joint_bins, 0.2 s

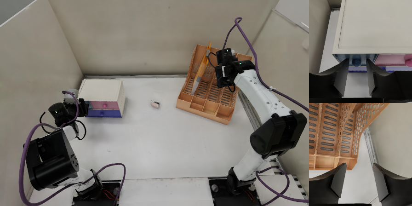R joints 9 98 101 -54 38 0, 416 -344 263, 58 -53 -61, -26 -84 48, 54. L joints 27 85 35 34 29 8, 399 425 138, 97 -5 -23, -5 -100 -1, 38. Camera -124 53 795, 62 -2 -78, -3 -100 0

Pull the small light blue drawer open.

128 128 128 128 128 128 150 128 128 128 127 128 127 103
